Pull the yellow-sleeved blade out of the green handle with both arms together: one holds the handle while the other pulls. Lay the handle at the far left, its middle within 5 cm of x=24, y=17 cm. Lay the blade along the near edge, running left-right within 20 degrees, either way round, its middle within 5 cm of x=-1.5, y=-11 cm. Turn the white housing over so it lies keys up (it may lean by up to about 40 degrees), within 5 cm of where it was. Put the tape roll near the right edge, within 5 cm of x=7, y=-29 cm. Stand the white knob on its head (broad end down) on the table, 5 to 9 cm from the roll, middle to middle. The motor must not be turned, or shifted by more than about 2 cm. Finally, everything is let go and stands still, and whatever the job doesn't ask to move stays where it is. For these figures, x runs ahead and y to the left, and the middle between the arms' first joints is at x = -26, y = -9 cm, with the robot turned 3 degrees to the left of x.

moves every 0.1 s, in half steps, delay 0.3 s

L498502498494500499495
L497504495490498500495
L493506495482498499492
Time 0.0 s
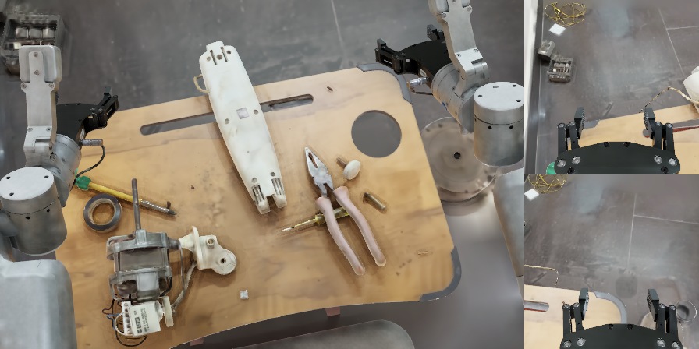C573 R550714370476560576595500530070e583672242 L434714348497560580600500503069e448673217

L492510490472498497494
L488508490468496498491
L488508490466496498494
L488508490466496498491
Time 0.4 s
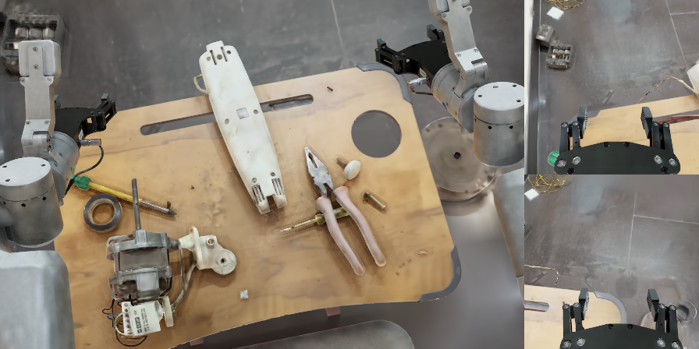C573 R550714370476560576595500530070e583672242 L433717345497572570600499505061e447672222

L485506491466496498494
L485508491466496498491
L471514480457496502494e355400568
L465518471449494503492e372380588
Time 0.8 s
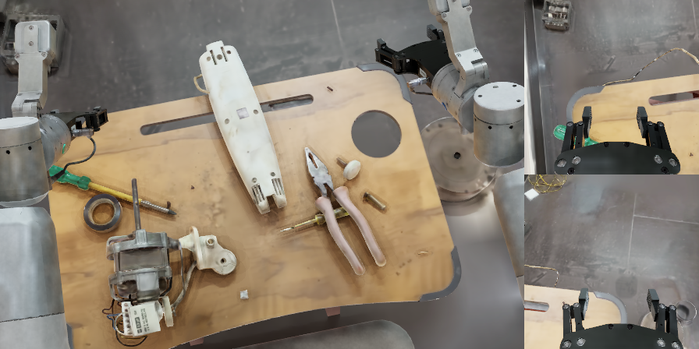C573 R550714370476560576595500530070e583672242 L433719342499586551600496508051e441668231

L452524461440492503494e393368602
L439522458440486505495e426370604
L430516460444482506500e455376601
L430506473460474507500e478414571
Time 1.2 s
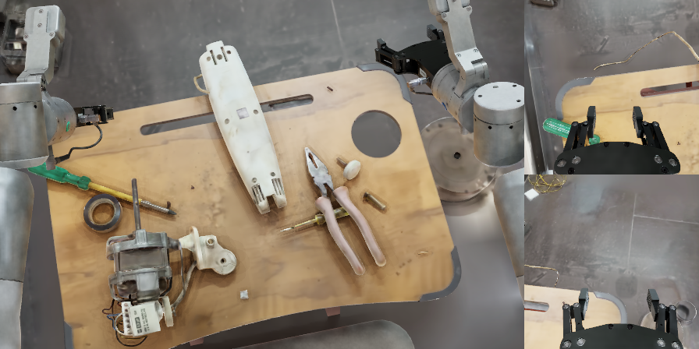C573 R550714370476560576595500530070e583672242 L436722341503594534600494507041e427656241

L437498488480466508500e495456538
L469504494497466506500
L492512490502466500500
L495514485504464499500
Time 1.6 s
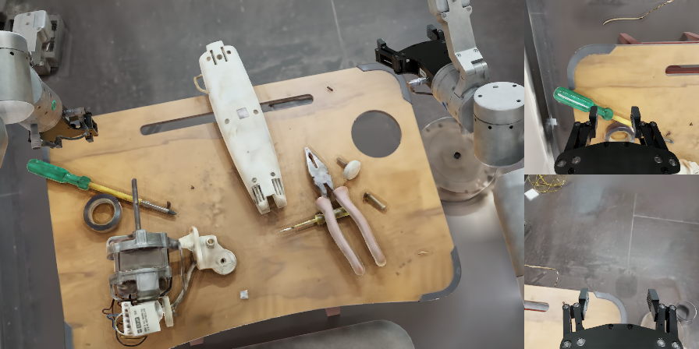C573 R550714370476560576595500530070e583672242 L426725335498600508597500525039e421643252

L490514486504464501500
L491516484502464500500e489508482
L495514485504464501500e489504484
L488512486504464503500
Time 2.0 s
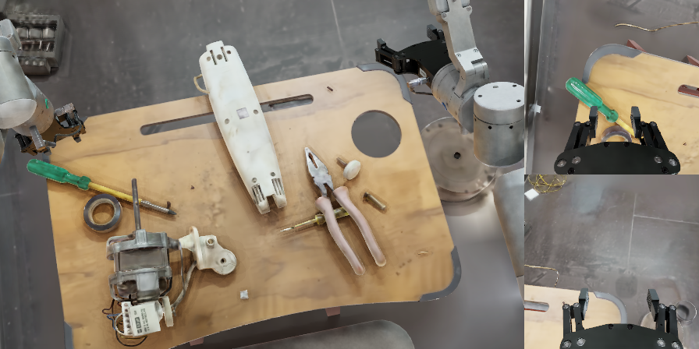C573 R550714370476560576595500530070e583672242 L424727333495599510587500550039e420644250

L491514484504464501500
L492514486504464501500
L493514484502464500500
L494512487502466498500
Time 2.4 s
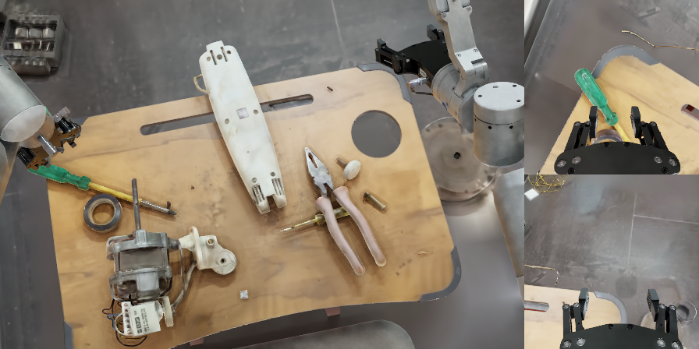C573 R550714370476560576595500530070e583672242 L422730330491599511570498571039e419647247

L498510489504470499500
L500508492502478500500e493498495
L498510489502480500500e493496497
L489506494504476503500
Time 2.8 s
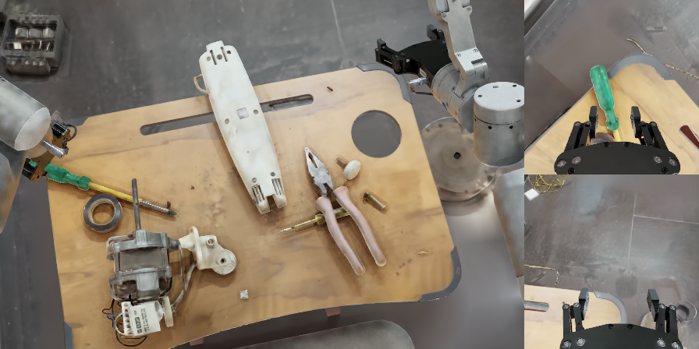C573 R550714370476560576595500530070e583672242 L420732328488599511550496587039e419649245

L493506493502482500500
L501506494500488500500
L501504496502488500500
L502502498502492500500
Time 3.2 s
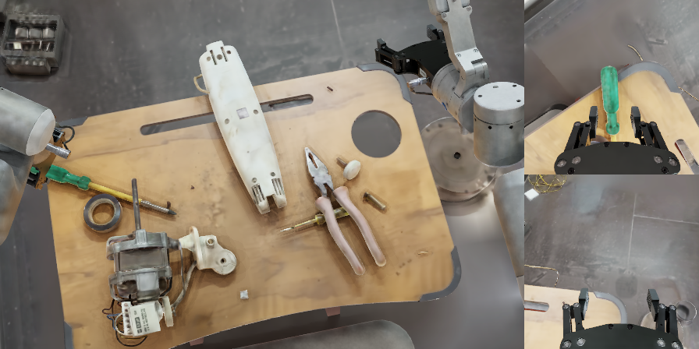C573 R550714370476560576595500530070e583672242 L419734326486598510536495593039e419649244

hold
hold
hold
R493500495498496500493 L502506500500502500495
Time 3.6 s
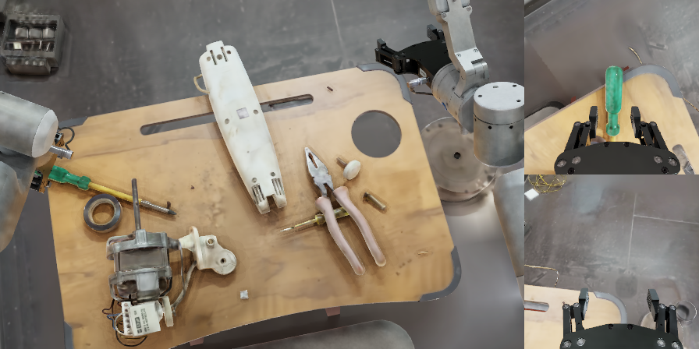C573 R550714370476560576595500530070e583672242 L419734326485598510531495595039e419650243

R486498489496492499493 L504514499500502500495
R470496478493486497488 L504526499498502500490
R457496468489480494492 L504536499498502500493
R450492464489474494489 L502538500500500500494
R450490464487474493492 L498536502
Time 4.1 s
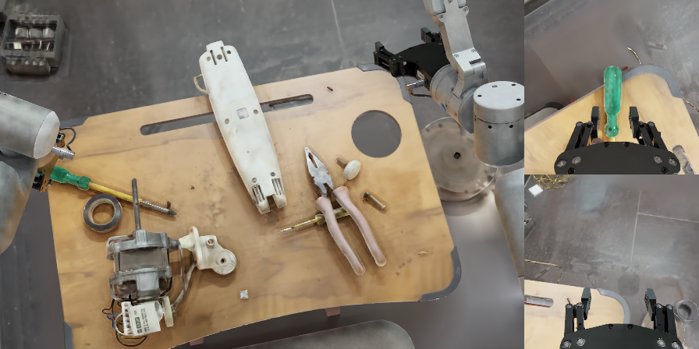C573 R547714367473563572594500535061e585672243 L419737326485598511532495595032e420650244

R448492462487474492489 L496528499
R446490463489472492492 L498518500
R448492462487472493489 L500508502500502500474
R450490464487474493492 L500502502500502500474
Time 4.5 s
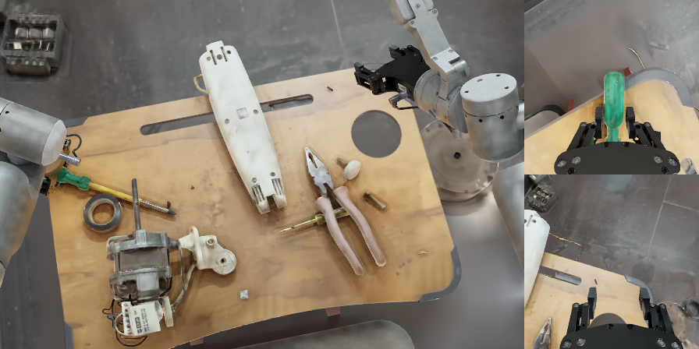C573 R536713359464572560586501552048e589670246 L419744326485598511532495595026e423652245

R448490464487474493490 L500500502500500500479
R446490463487474493494 L500500500500500500479
R448492464487474493500 L500500500500500500479
R448494462487474493500
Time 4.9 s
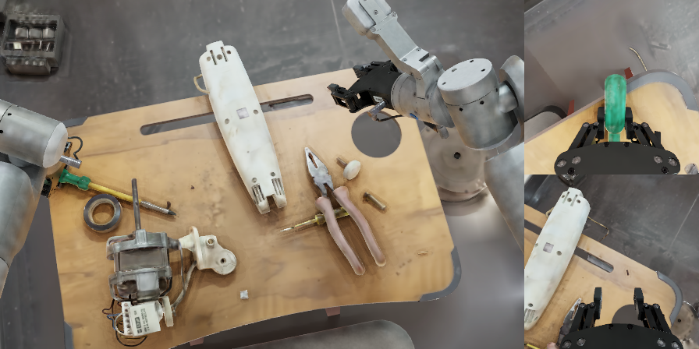C573 R525712350457579544574504567036e592667253 L419744326485598511532494595022e423652246

R450494462487474492500 L500494500500498500490
R450492464487472492500 L500488500500496500490
R449490466489472494500 L500484502500486500490
R451492466489474494500 L500484502500476500490
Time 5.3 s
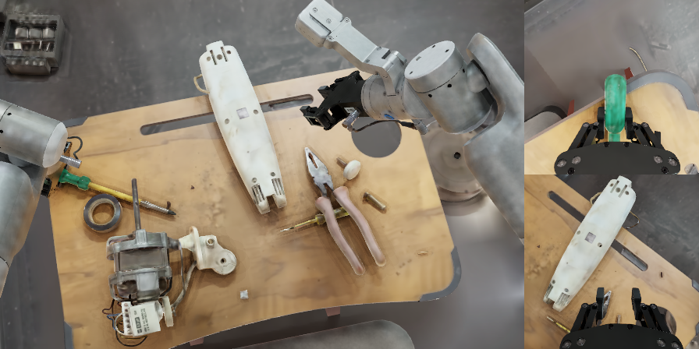C573 R514712341454585526560508579033e592663262 L419744326485598510532495595022e423652246

R450494462487474493500 L503484505500470498490
R446492463487474493500 L503484505500468498490
R446490463487474493500 L504470503502478498490
R446492463487474492500 L506456503502488498490
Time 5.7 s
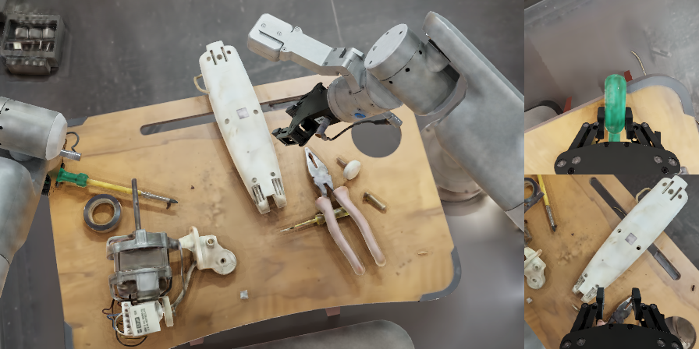C573 R503711332454588508544515589033e589657273 L419741326484598508517495598022e424652246

R449492466489476492500 L518452501510496500490
R451492468489476494500 L532454502516502499490
R466494477493482497500e469464535 L550464495521508496490e464502453
R478494488496488497500 L558472495525508497490e467504449
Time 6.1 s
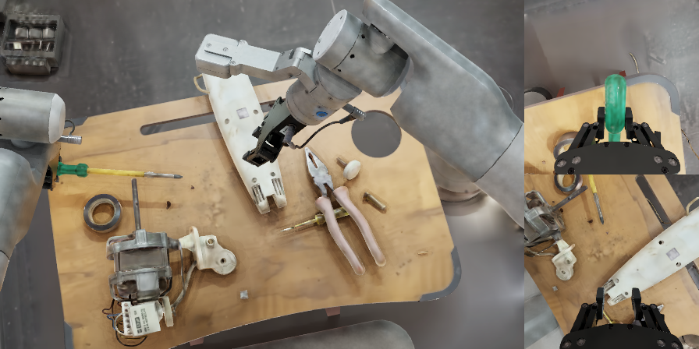C573 R493710324459591491528522593033e583650282 L421734327483598509505492600022e422652244

R492498499 L561476491527510499490
R494498501 L567478492527510497490
L563478491525510495490
L554480492523508496490
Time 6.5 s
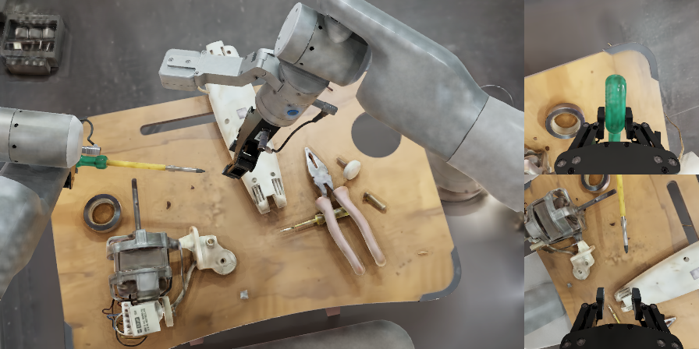C573 R487709320462591483520526595033e578645287 L432727327486595528510474596022e417653235

L538486493517506497490
L534490494513504498490
L527488497513502498490
L527490495511504498490
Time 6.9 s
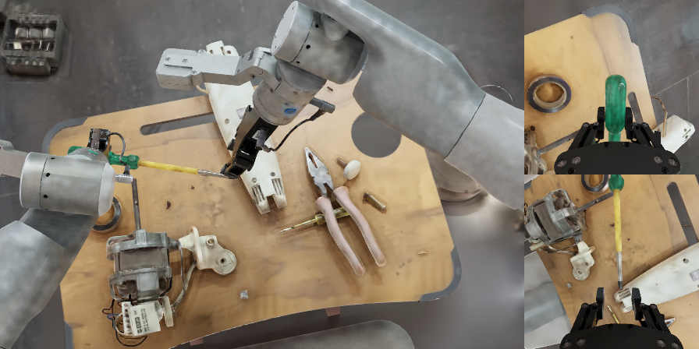C573 R487709320462591483520526595033e577645287 L444723326491589544515458589022e415655227

L519494495508504500490
L515494497506502499490
L511496498504502499490
L510496500506502499490
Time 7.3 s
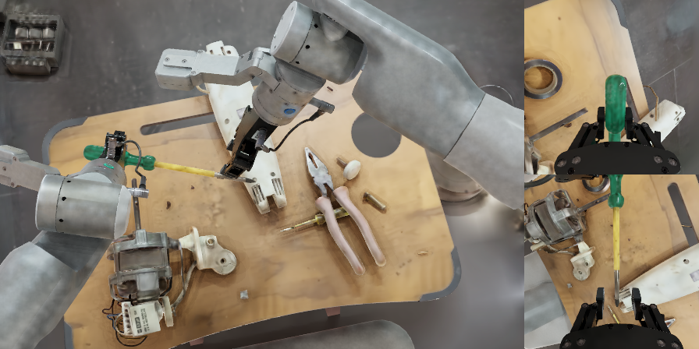C573 R487709320462591483519526595033e577645287 L449721326493586551517451585022e415656224

L513494498506502499490
L515494497506502499490
Re505492507 L511496498
Re505492507 L504498499
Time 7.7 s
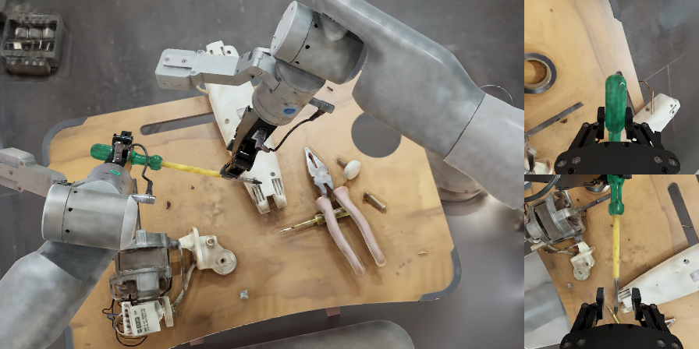C573 R487709320462591483519526595033e577645288 L451720326494584554517447583022e415657223

R507502505
hold
hold
hold
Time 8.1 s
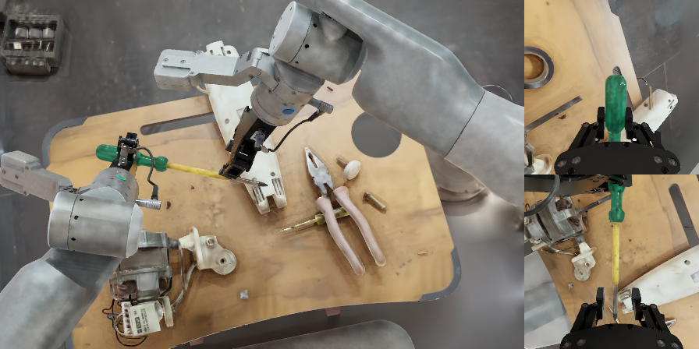C573 R487709320462591484519525595033e577644288 L453719325495583556518446582022e415657222

hold
hold
R496504497
R493508497
